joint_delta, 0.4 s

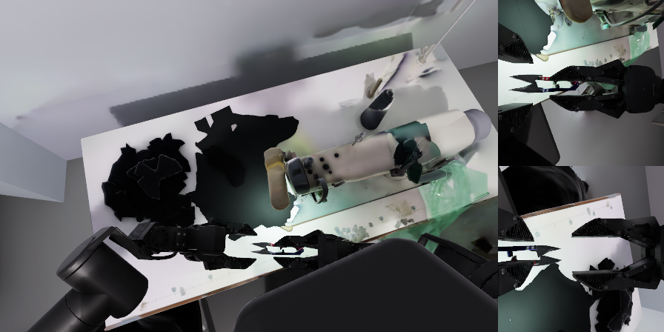R joints 51 -40 13 -151 9 30 34, 169 -35 101, 28 74 -61, 94 -35 0, 25. L joints -14 62 -47 -137 12 24 -56, 194 31 126, -25 -72 -64, -94 34 -1, 51. Camera 157 47 823, 31 -10 -95, -30 -95 0

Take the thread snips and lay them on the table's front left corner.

R500500500500500500500475 L509456458514453520524501
